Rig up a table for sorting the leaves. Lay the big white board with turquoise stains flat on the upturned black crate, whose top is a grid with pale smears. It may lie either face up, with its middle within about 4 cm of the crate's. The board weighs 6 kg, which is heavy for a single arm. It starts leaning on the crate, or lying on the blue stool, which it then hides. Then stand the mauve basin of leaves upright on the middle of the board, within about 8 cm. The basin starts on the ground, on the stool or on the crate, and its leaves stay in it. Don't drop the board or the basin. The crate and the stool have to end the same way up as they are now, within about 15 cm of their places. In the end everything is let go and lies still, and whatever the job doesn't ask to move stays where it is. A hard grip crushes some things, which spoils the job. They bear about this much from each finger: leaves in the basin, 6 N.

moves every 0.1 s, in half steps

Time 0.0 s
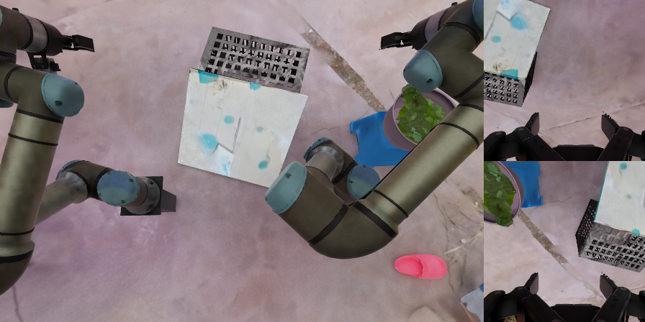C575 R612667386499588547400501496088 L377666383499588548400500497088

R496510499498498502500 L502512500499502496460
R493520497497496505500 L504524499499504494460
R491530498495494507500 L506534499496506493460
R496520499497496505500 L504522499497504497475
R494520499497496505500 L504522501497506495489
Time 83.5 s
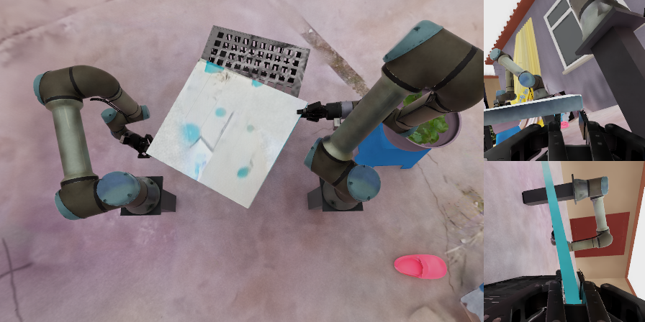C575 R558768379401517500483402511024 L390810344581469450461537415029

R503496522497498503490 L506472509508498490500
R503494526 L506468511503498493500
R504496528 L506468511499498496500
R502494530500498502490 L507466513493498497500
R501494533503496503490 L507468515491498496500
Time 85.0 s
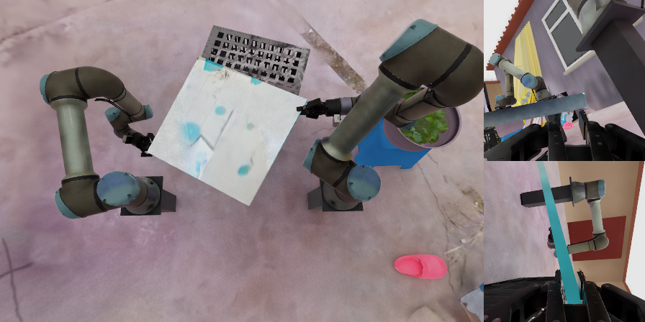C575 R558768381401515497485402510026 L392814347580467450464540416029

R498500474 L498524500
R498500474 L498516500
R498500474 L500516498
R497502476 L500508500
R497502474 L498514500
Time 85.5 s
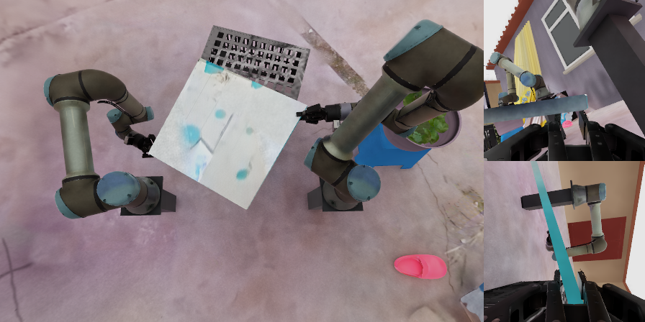C575 R557769375401515497485402510027 L392818347580467450464540416029

R499500484 L498506500
R500498492
R502496502 L500496498
R502496502 L500496498
R503498503 L500496498
R501498504 L500494498
R501498504 L500494498
R501498504 L500496498
R501498504 L500496500
R501498504 L500496500
R501498506 L498492500
R502498508 L498488500496500501500
R503496512496500501490 L498482500
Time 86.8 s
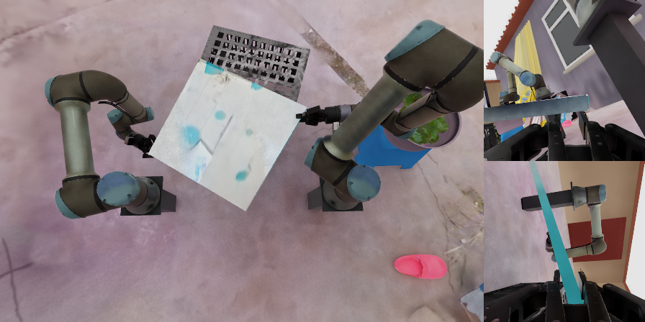C575 R557769373401515497485402510028 L392819347581467451464539415029

R503496514 L498476500494500501500
R504496520493500504490 L497470503492500502500
R505496522493500504490 L497466505490500502500
R503496526491500504490 L497462507490498502500
R504496528493500504490 L497462507492498502500
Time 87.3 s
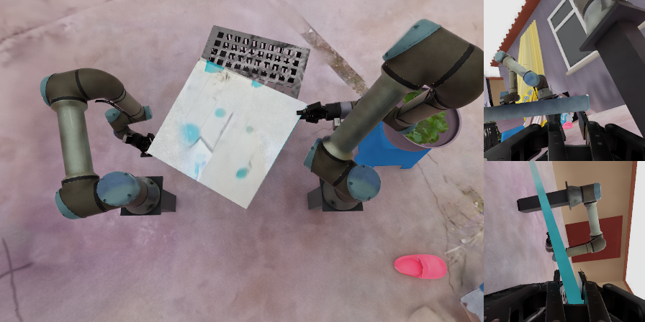C575 R558769377401512496487402516028 L392814348582466453464534413029

R503498522495500503490 L497470507492500502500
R503496524495500503490 L500470508493500504500
R503496526493500504490 L500468510493500504500
R504496528493500504490 L500468510495500503500
R503498526493500504490 L499470513494500501500
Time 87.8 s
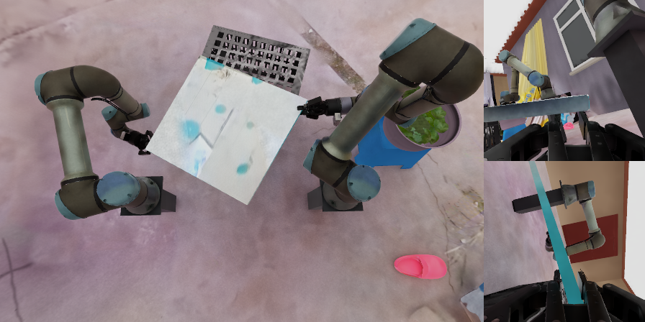C575 R558768383401510495489403520028 L392808350583466455464529412029

R504496528494500501490 L501470514492500502500
R505496532494500501490 L501468516492498502500
R503496532495500503490 L501472516494500501500
R503498534495500503490 L501472516494500501500
R504498536495500503490 L502472520494500501500
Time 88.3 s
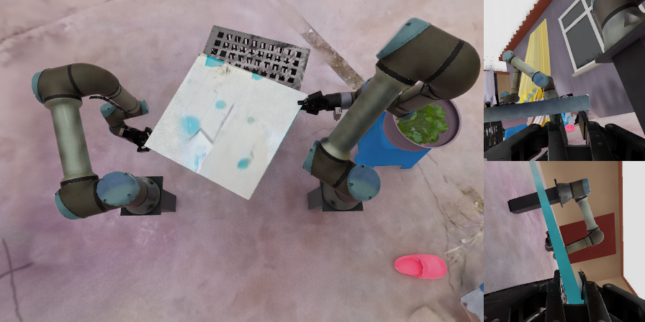C575 R559768389400508494491403524028 L392803353583466457464525410029

R503498526 L501478516
R503498524 L503480514496500501500
R503498526496500501490 L503482516
R506498536 L505478522494500501500
R503498524497500503490 L502482518
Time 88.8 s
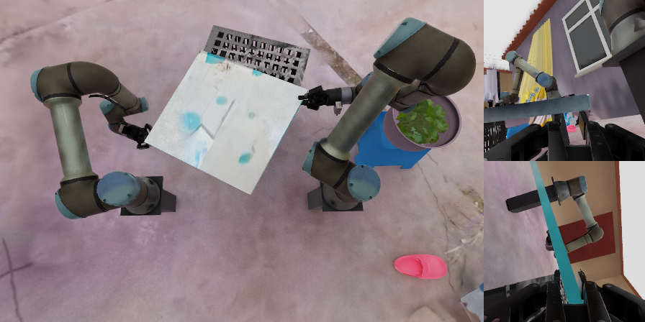C575 R560768395400507493492404527028 L393800356584465458464522409029

R503498524 L504484518
R506498527497500503490 L504484518498500500500
R506498536 L507480523
R503498524 L504484518
R503498524 L504486518498500500500
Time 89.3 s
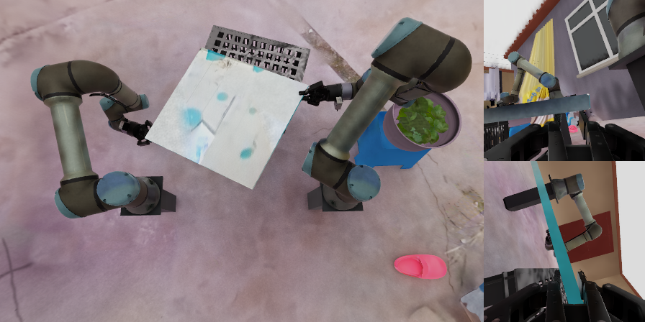C575 R561768400400505493493404528027 L394798360584465459464520409029

R505500525498500500490 L504486520
R508500535497500503490 L507484525496498501500
R505498525 L504486518
R503498526 L504488518
R503498526 L504486520
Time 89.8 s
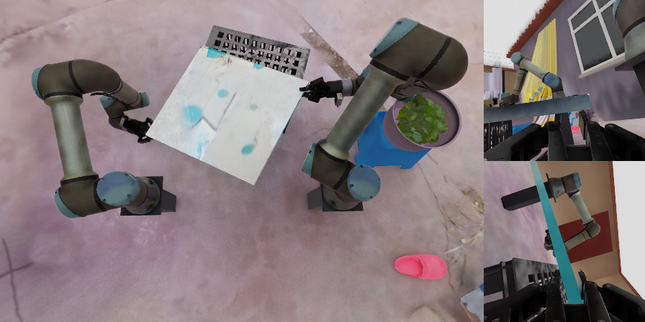C575 R562768406400504493494405529027 L395796364585465461465519408029

R508500535 L507486525
R505498523 L506488517
R505498523498500500490 L506488517498500502500
R503498526 L504488520
R506498536 L507486525
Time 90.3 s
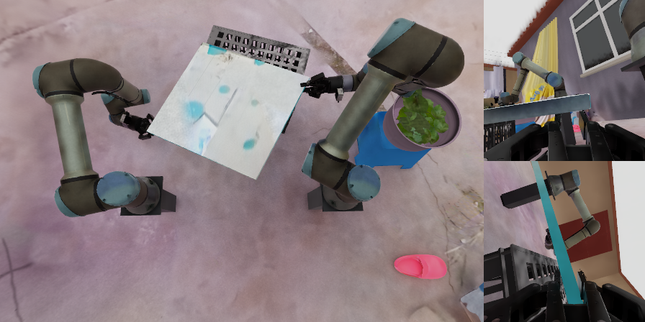C575 R564769412400504493494405530027 L396795368585466461465518408029

R503498524 L504490518
R505498523498500502490 L506490517
R505500525 L506490519
R509500533 L509490525
R505498523 L507492515
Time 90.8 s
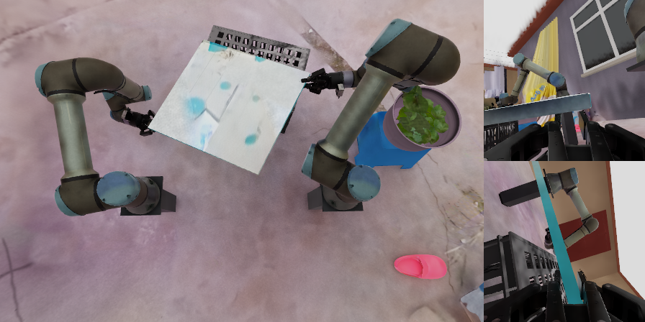C575 R565769417400503493495405531027 L398794372585466461465518408029

R505498522 L505492515
R504498520 L505492513
R505498525 L508490517
R507496521 L507492515
R503496516 L504492509
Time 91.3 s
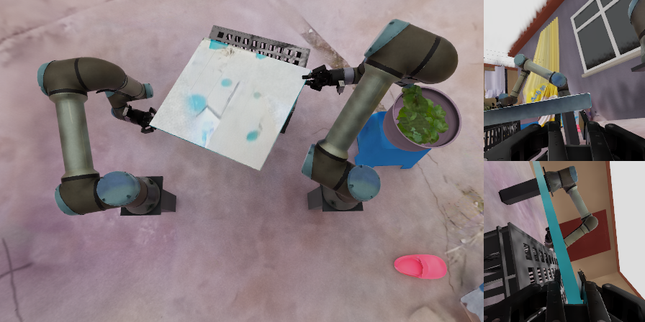C575 R566769421400503493495405531027 L399793375585466461465518408029

R503496512 L504492509498498500500
R503496514 L504492507
R504496518 L504492511
R503496516 L503490512
R503496514 L504490509
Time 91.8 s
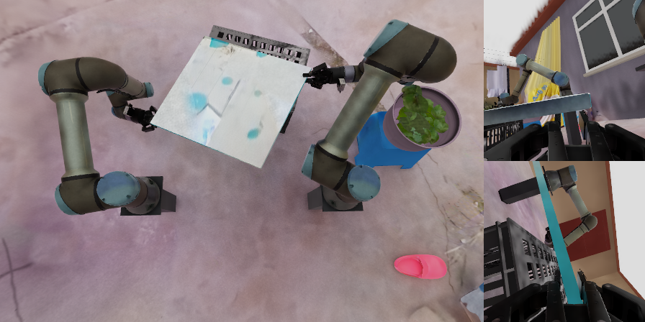C575 R567769424400503493495405531027 L400793377586466462466518408029

R502496510 L503492505
R502498510 L503492505
R502498510 L501492506
R503496512 L502492508
R500496510 L502492508
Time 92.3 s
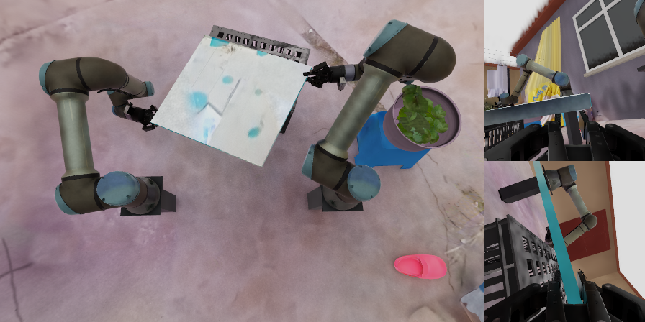C575 R568769425400503493495405531026 L401792379586466462466518408029

R502496510 L501492506
R502496510500500502490 L503492503
R502496510 L503494503
R502496508 L501494506
R500496508 L501494506
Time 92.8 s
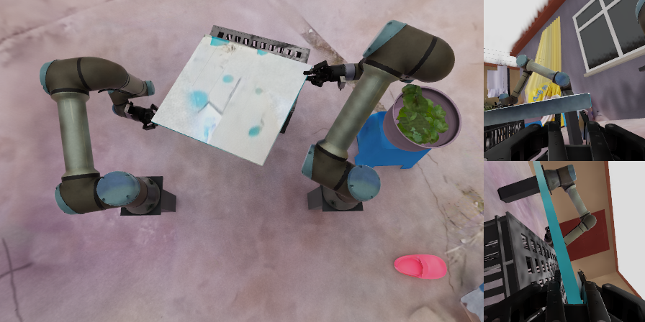C575 R568769427400502493496405531026 L401792380586466462466518408029

R502496508 L501492506
R502496510 L503492503
R502496508 L501494504
R502496508 L501494504
R499496506 L501494504
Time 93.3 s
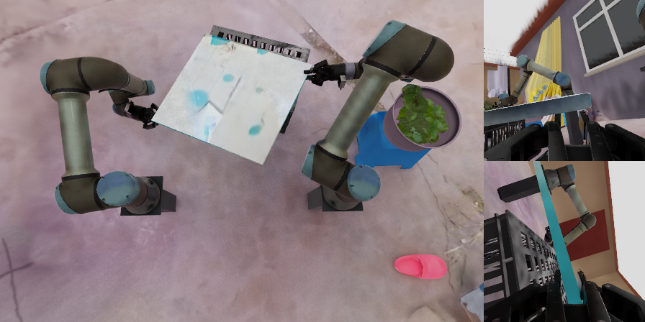C575 R569769428400502493496405531026 L402792380586466462466518408029

R502496508 L501492504
R502496508 L501494504
R502498508 L501494504
R499498504 L500494502
R499496504 L500494500
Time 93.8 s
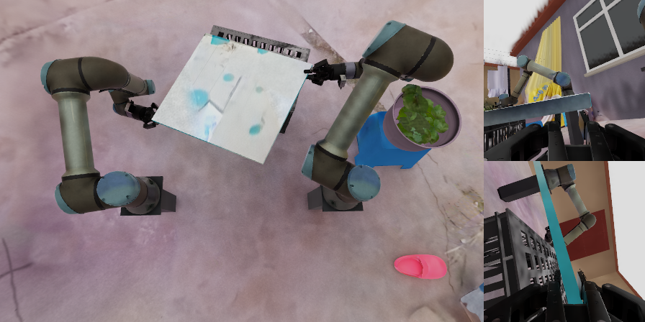C575 R569769429400502493496405531026 L402792381586466462466518408029

R498496502 L500494500
R498496502 L500494500
R498496502 L500494500
R498496502 L500494500
R498496502 L500494500
R501496506 L500494502
R502496508 L503494503
R503496514 L504492509
R504496518 L504492511
R505496523 L508492517
R508496527 L508492519500500500500
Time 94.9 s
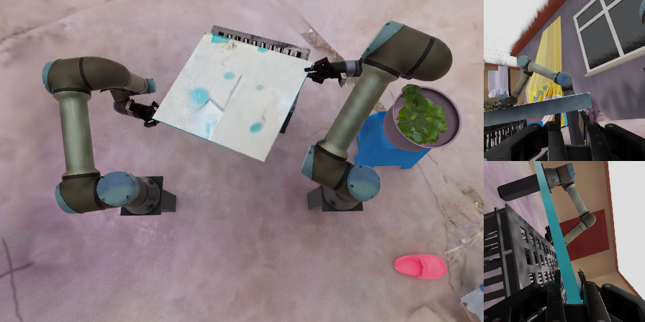C575 R570769432400502493496405530026 L403791383586466462466518408029

R509496531 L511490522
R509496533500500502490 L511490524
R508496527 L508490519
R508496527 L509494521500500500500
R508496527 L509494521
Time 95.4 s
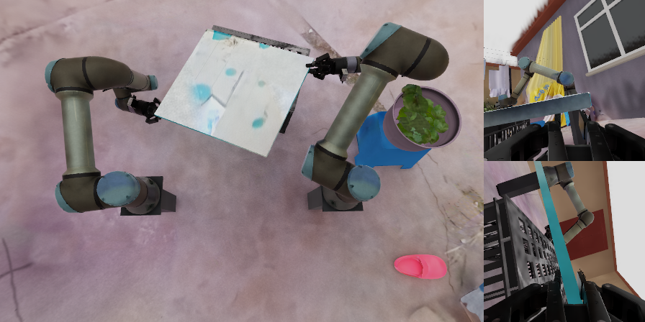C575 R572769437400501493497405530026 L405791388586467462466518408029

R511496532 L512494526
R511498532502500502490 L511492524502500500500
R511498534 L514492526
R511498534 L514494526
R508496527 L510494520
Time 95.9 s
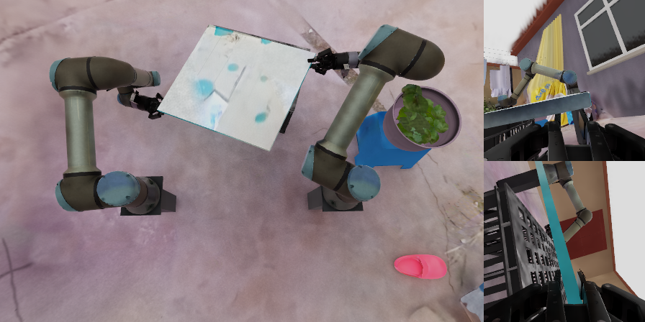C575 R574770444400500493498404529026 L408790394587468462467519408029

R508496527 L510494520
R508496529 L511494522
R511496534 L514494528500500500500
R510496528502502500490 L511494522
R511496530 L513494522
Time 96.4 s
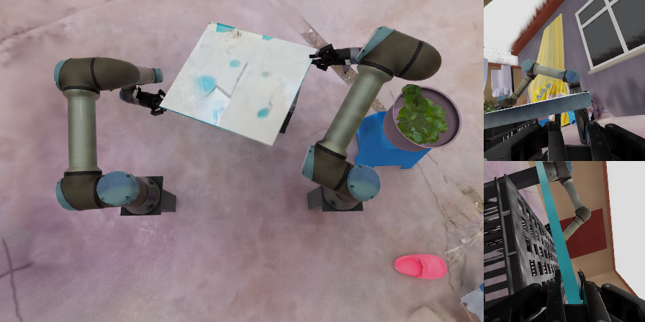C575 R577770450400500493498404529026 L411790399587468462467520408029

R513496530 L513494524502500500500
R515496534 L516494527
R512496528500500502490 L513494524
R513496530 L513494522
R513496530 L513494524
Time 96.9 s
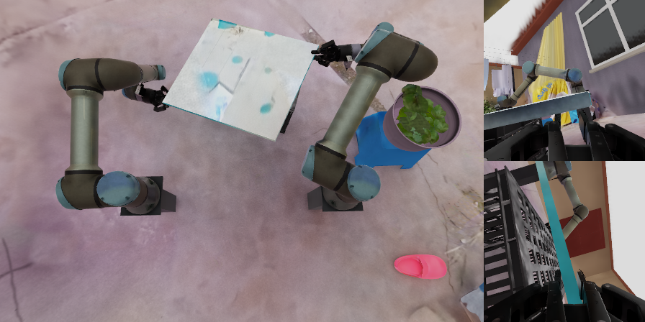C575 R580771456400499493499404529026 L414790404587468462467521408029

R513496534 L516494525
R513496530502500500490 L513494524
R515496530 L515494521500500502500
R514494528 L515492521
R514494528 L517492523
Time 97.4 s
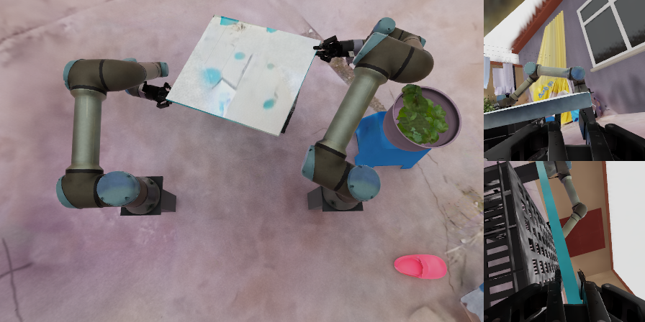C575 R583771463400500493498404528025 L417790409587469462467521408029

R513494524 L513490522
R513496522 L514494517
R512496520 L512494516
R512494520502500502490 L512494516
R510494518 L511494514
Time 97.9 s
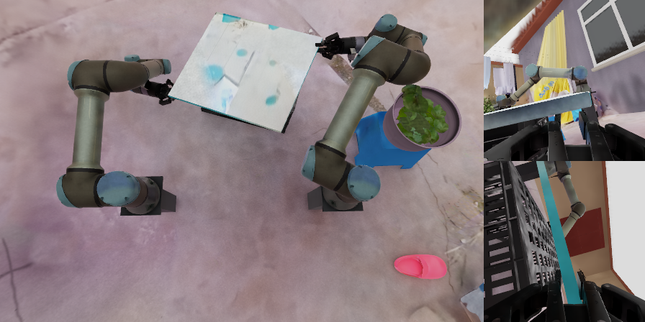C575 R585771467400499493499404527025 L420790413587469462467521408029

R510494516 L511494512
R509494514 L511494512
R509494512 L508494510
R509494512 L508494510
R506494511 L508494509
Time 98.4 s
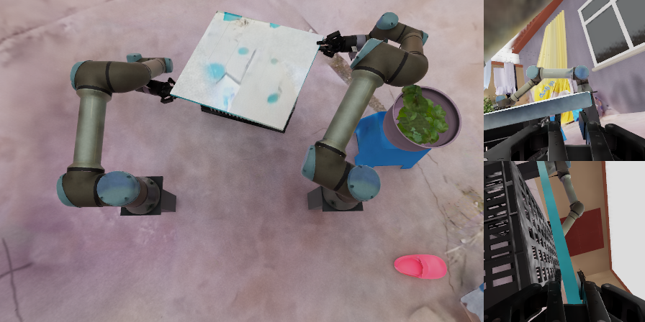C575 R587771470400499493499404527025 L422790415587469462467521408029

R506494511 L508494509
R506494509 L506494507502500500500
R506494507 L506494507
R506494507 L505494505
R506492507 L505492505
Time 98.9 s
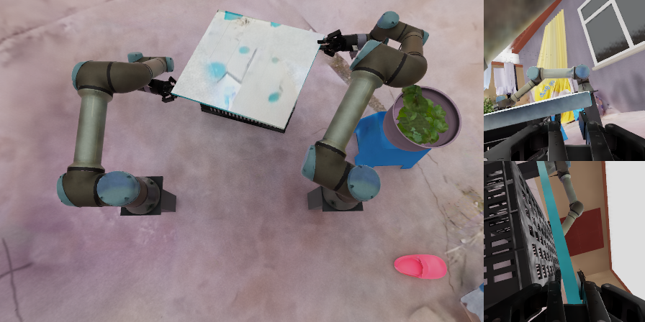C575 R588771471400499493499404527025 L423790416587470462468522408029

R506494507 L505492505
R504492507 L503492505
R506494507 L503494505
R504492507 L503494505
R504494507 L503494505
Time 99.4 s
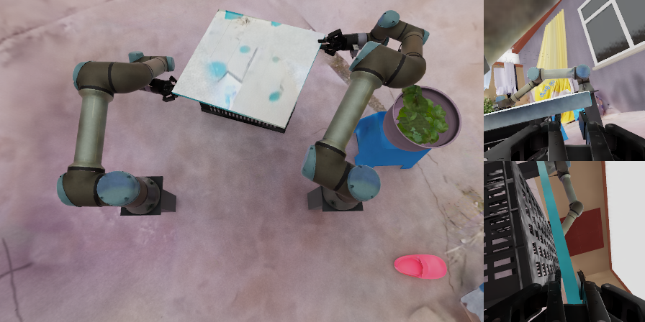C575 R589771472400499493499404527025 L424790417587470462467522408029

R506492507 L505494505
R503494505 L503494503
R503492503 L503494503
R503494505 L503494503
R506494507 L505494505
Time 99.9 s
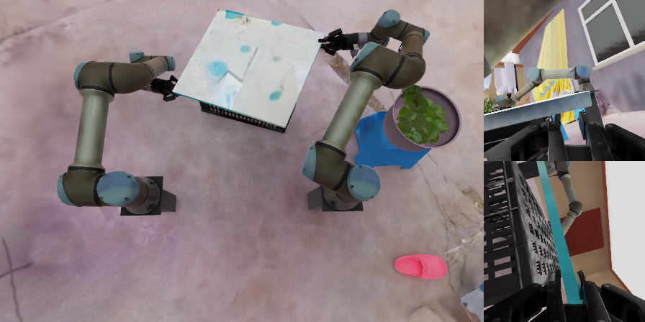C575 R589771473400499493499404527025 L424790418587470462468522408029

R506494507 L505494505
R503492503 L503492503
R500492502 L500492502
R500492502 L500492500
R500492502 L500492500
R500492502 L500492500
R500492502 L500492502
R500492502 L500492502
R500492502 L500492502
R500492502 L500492502
R500492502 L500492502
R500492502 L500494500
R500494502 L500494500
R500494502 L500496500
R500496502502498500490 L500498500
R500498502 L500500500502500500500
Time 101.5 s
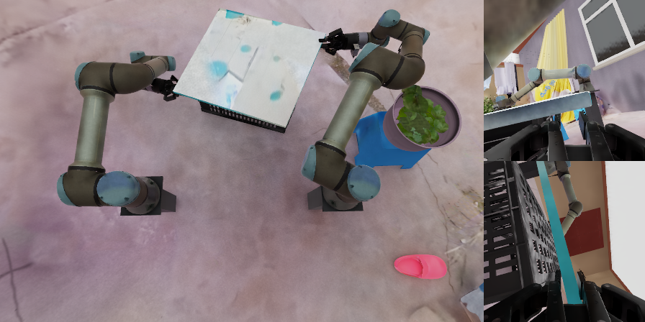C575 R590772473400499493499404527025 L425791418587470462468522408029

R502500502504498501490 L500500502
R500500502 L500500502
R500500502 L500500502502500502500
R500500502 L500500500
R502502502502500502490 L500500500
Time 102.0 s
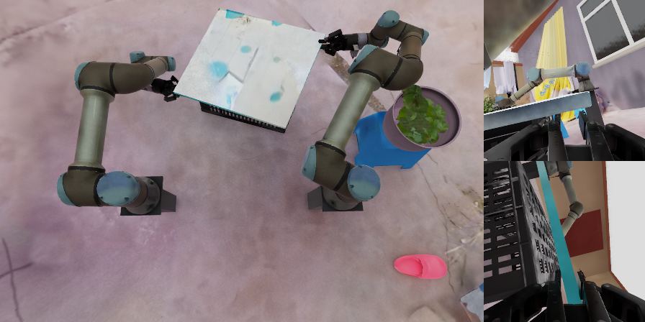C575 R590773473400498492500403525025 L425792418588471462468523408029

R502504502 L500500502502500502500
R502504502504500501490 L500502502
R502504502 L500504502504500501500
R502506502504500501490 L500504502
R502508502 L500504502504500501500
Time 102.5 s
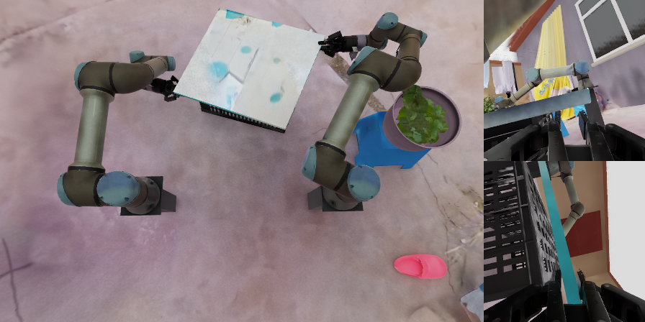C575 R590776473400497492501403523025 L425793418588472461467525409029

R502508502505500503490 L500504502
R502506502 L500506500503500503500
R500506502 L500504502
R500506502502500502490 L492504502503500503500
R500508502 L486502503
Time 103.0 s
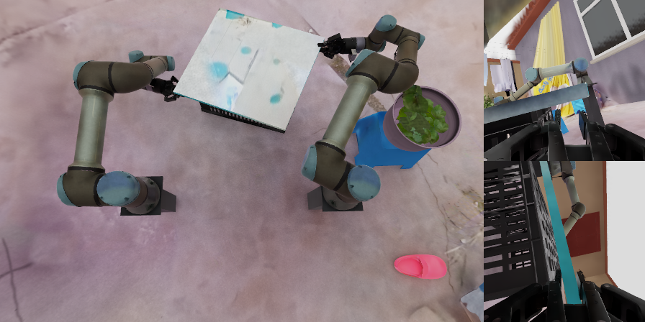C575 R590779473400496492502402521024 L424795418588475461467526409029

R502506502503500503490 L476504501503500503500
R502504502 L472502502
R500502502 L468502503
R500500502 L468500503
R500500502502500502490 L467504501
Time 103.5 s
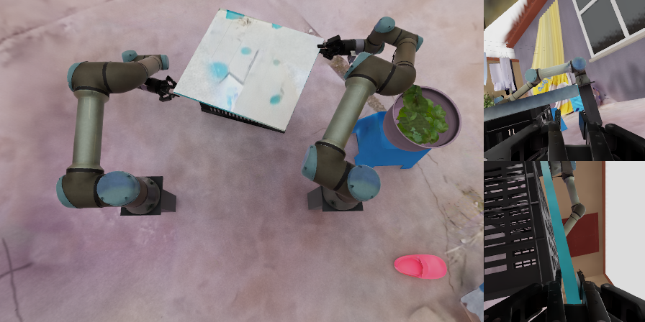C575 R590781473400494492504402520024 L418795419589476460467526410029

R500500502 L467504501500500502500
R500500502 L469504500
L474502502
R500498502 L476498501
R500496502 L478500503
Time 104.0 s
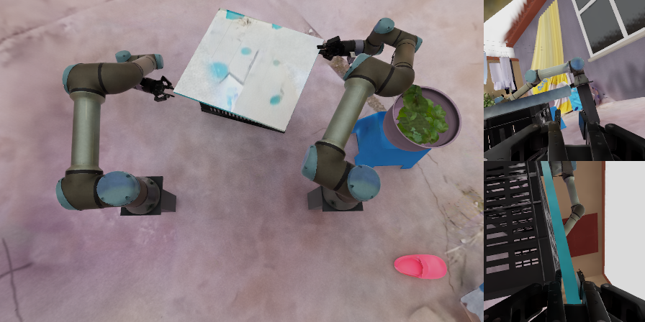C575 R590782473400494492505402519024 L411796419589477460466526410029

L480502500
R500496502 L482504500
L484502499
R500496502 L488502501
R500496502 L490500500502500502500
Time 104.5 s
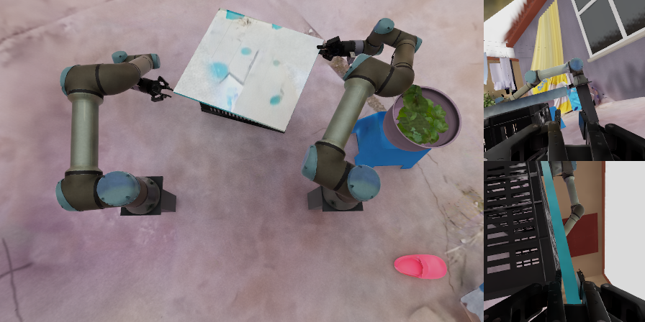C575 R590783473400494492505402519024 L408796419589477460466526410029

R500496502 L490502500
R500496502 L488500501
R500496502 L488498503
R500496502 L490500500
R500494502 L492500500
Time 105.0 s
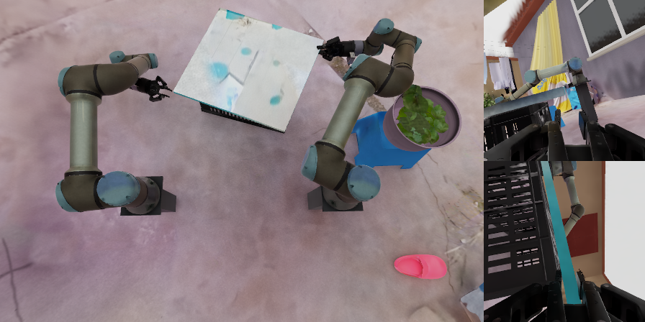C575 R590783473400494492505402520024 L405797419589478460466527410029

R500494502 L492502500
R500494502500500502490 L494502501
R500494502 L494502501
R500494502 L494500501
R500494502 L494500499
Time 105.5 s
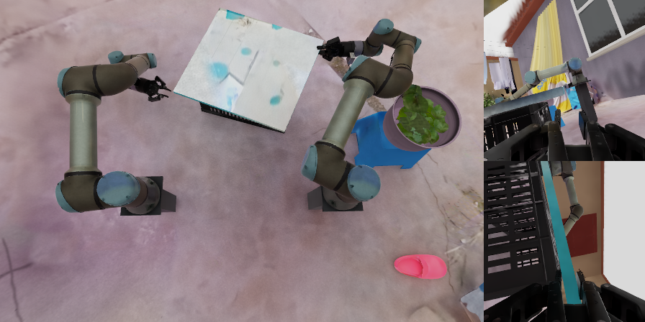C575 R590783473401493492506402519024 L404797419589478460466527410029

R500494502 L496500499
R500494502 L496500499
R500494502 L496500501
R500494502 L494502501
R500494502 L494502501
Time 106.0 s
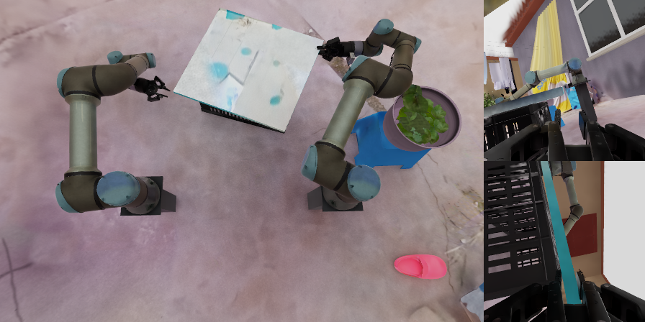C575 R590783473401493492506402519024 L403797419589478460466527410029

R500494502 L494500499
R500494502 L494500499
R500494502 L494500499
R500494502
R500494502
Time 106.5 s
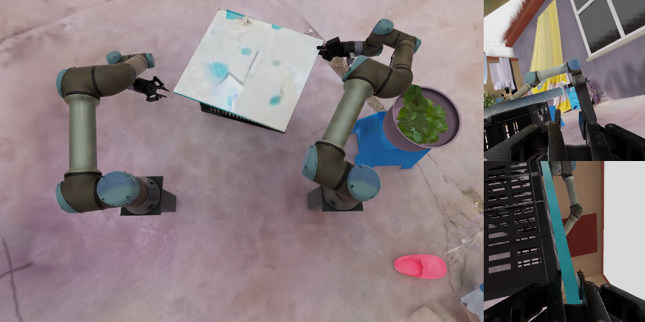C575 R590784473401493492506402519024 L401797419589478460466527410029

R500494502
R500494502
R500494502
R500492502
R500492502
R500492502
R500494502
R500496502
R500496502
R500496502
R500494502502500500532
R500494502502500500532
R500494502502500500532
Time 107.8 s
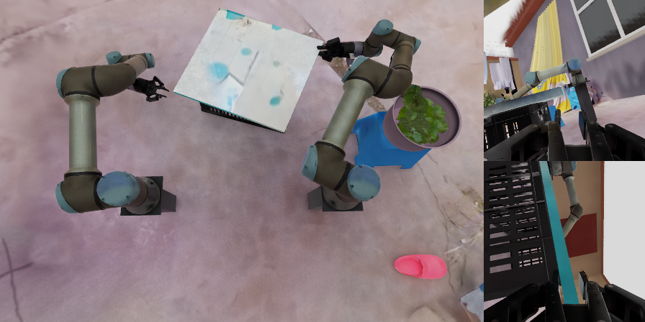C575 R590784473401493492506402519037 L401797419589478460466527410029

R500494502500500500524
R500496502500500500512
R500496502
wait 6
R511500494
R520500490
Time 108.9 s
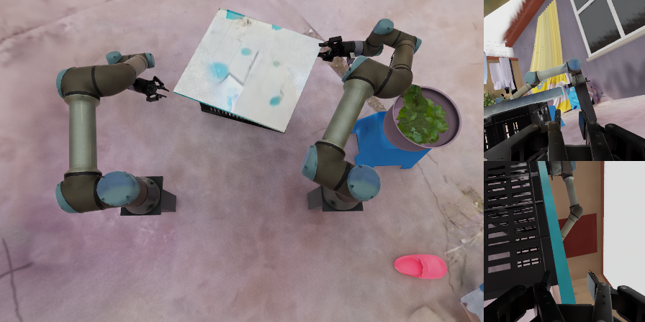C575 R591783472401493492506402519056 L401797419589478460466527410029

R528500486
R530496487502500500500
R530494485503498497500
R532492485
R532494485
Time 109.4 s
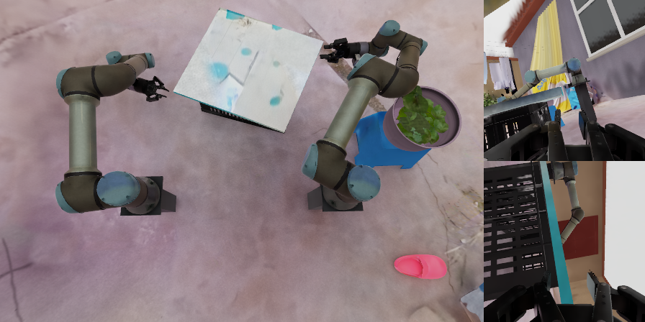C575 R597783469401494491504402518056 L401797419589478460466527410029

R532494485502500500500
R532494485503498497500
R528492486
R528492488
R530492487503498497500
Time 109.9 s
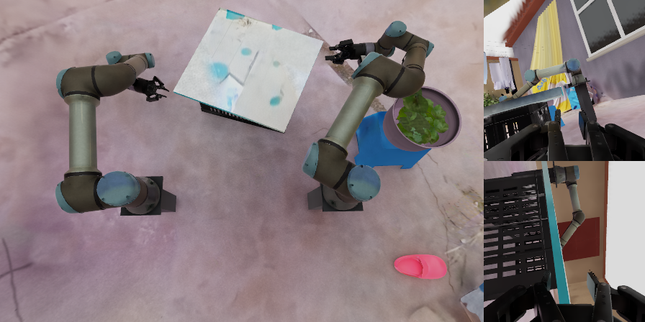C575 R603782466401495490503401516056 L401797419589478460466527410029

R532490487505498495500
R532490485505498495500
R532490485503498495500
R532490485503498497500
R532490487505498495500
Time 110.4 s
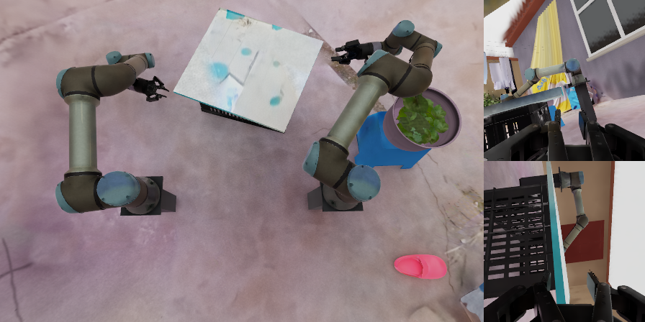C575 R610780463401499488499401512056 L401797419589478460466527410029

R528490488505498497500
R528490488505496495500
R528490488503496495500
R532490487505498493500
R532490485505498495500
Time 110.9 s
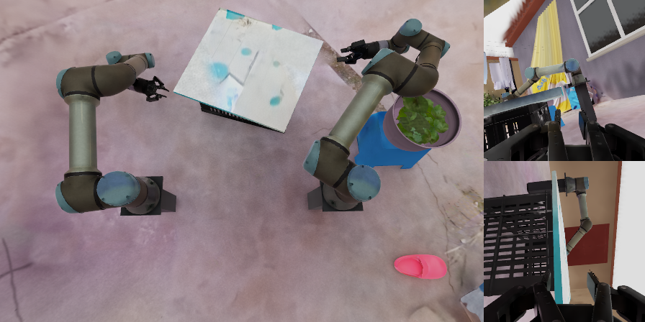C575 R616778460401504486495401509056 L401797419589478460466527410029

R532490485505498495500
R532490485505496495500
R532490487505496493500
R528490488505496493500
R528492488505498493500
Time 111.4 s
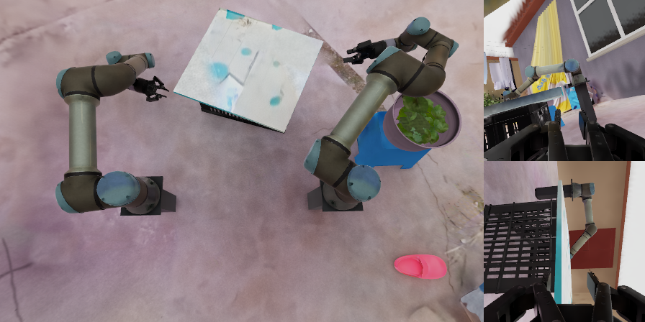C575 R623776457402509483490401505056 L401797419589478460466527410029

R530490487505498493500
R532492485505498493500
R532490487505496493500
R532492485505496493500
R532490487507496492500
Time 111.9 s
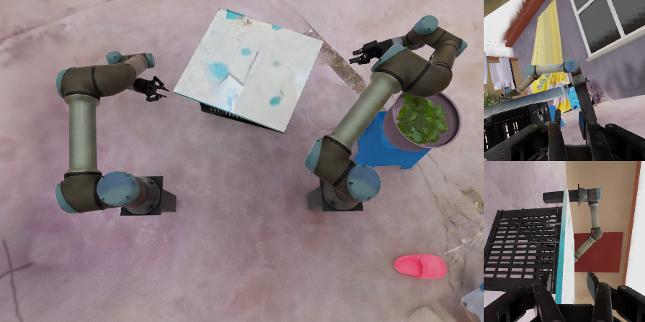C575 R629775455403515481484401500056 L401797419589478460466527410029

R532490485507496492500
R528490488505498493500
R530492487505498493500
R530492487505498493500
R532492487505496493500
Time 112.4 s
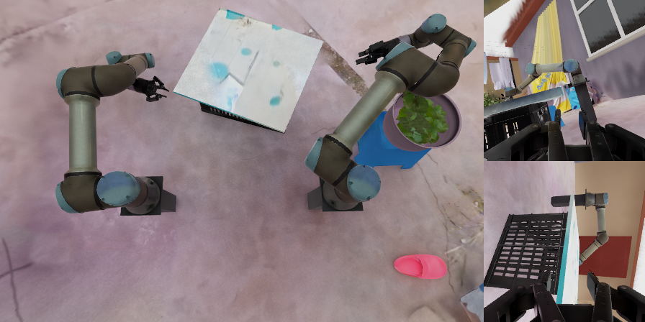C575 R635773452405522479479402496056 L401797419589478460466527410029

R532492485504496491500
R532492487504496491500
R534490487506496491500
R532492487507496492500
R530490487505498493500
